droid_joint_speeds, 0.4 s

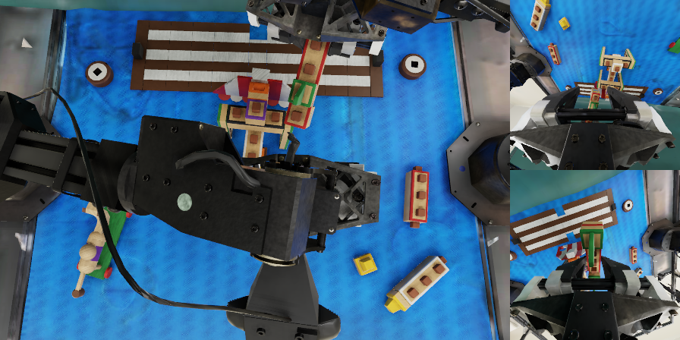R joints -11 17 -27 -12 108 94, 120 -71 262, 16 -19 -97, -32 -94 13, 31. L joints -14 32 -54 15 106 84, -72 -39 278, 22 -15 -96, 7 99 -14, 59. Camera -138 9 678, 20 0 -98, 1 -100 0

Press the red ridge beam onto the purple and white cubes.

[0.01, 0.00, 0.00, 0.00, 0.00, 0.00, 1.00, 0.00, -0.59, 0.93, -0.12, -0.28, -0.03, 0.04]
